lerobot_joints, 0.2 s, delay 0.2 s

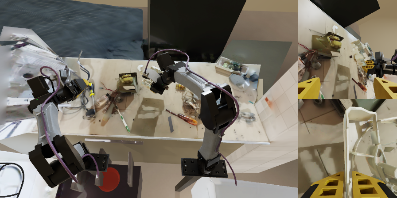R joints 29 106 84 -43 -16 -35, 362 -26 135, 22 44 -87, 92 -39 4, 5. L joints 34 59 44 -32 63 -16, 280 292 241, 76 -56 -33, -8 -59 81, 60. Camera -193 -21 877, 55 2 -84, 5 -100 1
{"right_j1.pos": 28.8, "right_j2.pos": 105.5, "right_j3.pos": 83.7, "right_j4.pos": -43.0, "right_j5.pos": -16.4, "right_j6.pos": -35.1, "right_grip.pos": 5, "left_j1.pos": 33.9, "left_j2.pos": 58.8, "left_j3.pos": 44.2, "left_j4.pos": -31.9, "left_j5.pos": 62.5, "left_j6.pos": -15.6, "left_grip.pos": 64}

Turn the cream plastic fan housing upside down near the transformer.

{"right_j1.pos": 31.2, "right_j2.pos": 112.3, "right_j3.pos": 79.2, "right_j4.pos": -29.0, "right_j5.pos": -1.6, "right_j6.pos": -46.5, "right_grip.pos": 0, "left_j1.pos": 33.9, "left_j2.pos": 58.8, "left_j3.pos": 44.2, "left_j4.pos": -31.9, "left_j5.pos": 62.5, "left_j6.pos": -15.6, "left_grip.pos": 64}
